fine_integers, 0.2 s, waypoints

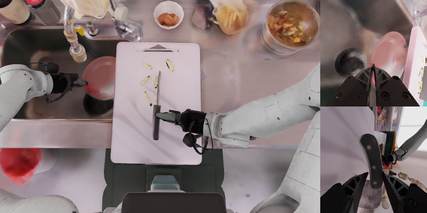R 277 26 81, 22 92 -33, -2 35 94, 37. L 423 317 -15, 27 -51 -82, 20 -80 57, 3. Camera 140 11 861, 21 1 -98, 1 -100 -1
27657,2567,8065,1551,24140,16838,3696,42307,31679,-1505,25200,3702,2646,344

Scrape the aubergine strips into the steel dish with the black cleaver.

27446,4055,7979,1593,24209,16848,0,42328,31685,-1490,25205,3714,2659,0
